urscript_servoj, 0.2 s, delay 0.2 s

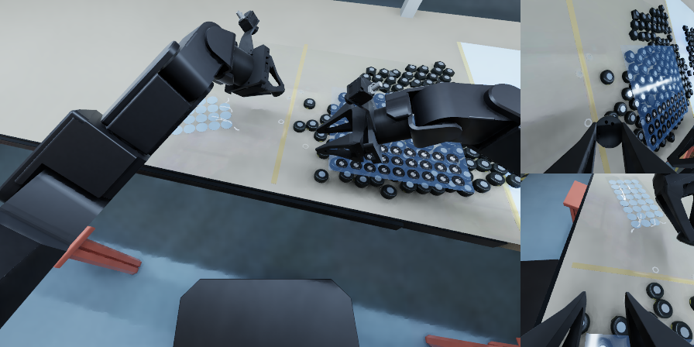R joints -42 50 56 -107 -54 35 34, 483 -93 84, 18 80 -58, 98 -13 12, 39. L joints 44 -18 -44 92 74 26 -63, 615 -9 90, 27 -70 -66, -40 -70 58, 24. Torso joints 120. Base. Camera 217 24 422, 50 0 -87, 0 -100 0
servoj([-0.7315, 0.8668, 0.9830, -1.8611, -0.9437, 0.6114, 0.5900]) # right
rq_move(154) # right
servoj([0.7668, -0.3095, -0.7752, 1.6043, 1.2948, 0.4480, -1.1056]) # left
rq_move(193) # left
set_torso([0.120])
set_base([0.000, 0.000, 0.0000])

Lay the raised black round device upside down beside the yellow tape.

servoj([-0.8450, 0.8494, 1.0911, -1.8726, -1.0207, 0.6353, 0.8816]) # right
rq_move(150) # right
servoj([0.8382, -0.3093, -0.9388, 1.5826, 1.0988, 0.4848, -1.1025]) # left
rq_move(220) # left
set_base([0.000, 0.000, -0.0002])
